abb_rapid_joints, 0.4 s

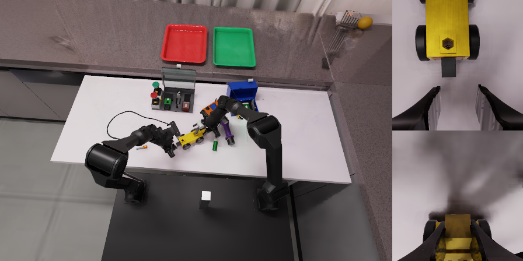R joints 29 127 -85 32 59 71, 308 2 32, -24 40 -88, -86 -52 0, 22. L joints -21 82 -30 -40 30 72, 210 148 64, 17 -36 -92, -87 -49 3, 35. Camera -179 37 995, 46 0 -89, 5 -100 2
T_ROB_R: MoveAbsJ [28.6,126.6,-85.2,32.2,59.4,70.8], vmax, fine, tool0;
T_ROB_R: g_MoveTo 22.0;
T_ROB_L: MoveAbsJ [-21.0,82.0,-29.8,-39.5,29.8,72.2], vmax, fine, tool0;
T_ROB_L: g_MoveTo 34.7;

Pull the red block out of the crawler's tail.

T_ROB_R: g_MoveTo 0.0;
T_ROB_L: MoveAbsJ [-23.1,88.1,-29.4,-52.2,22.0,83.2], vmax, fine, tool0;
T_ROB_L: g_MoveTo 35.9;
